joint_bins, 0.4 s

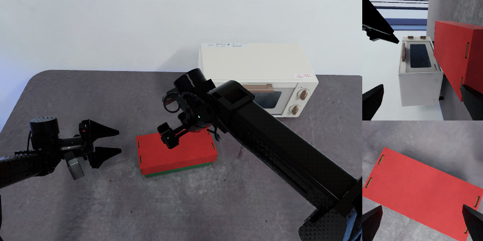R joints 37 112 112 -58 2 0, 402 -17 196, 40 29 -87, 58 -81 0, 87. L joints 5 108 56 18 82 125, 393 169 144, 21 -97 -11, -4 10 -99, 87. Camera 3 -5 739, 62 -1 -79, -1 -100 1

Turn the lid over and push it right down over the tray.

done
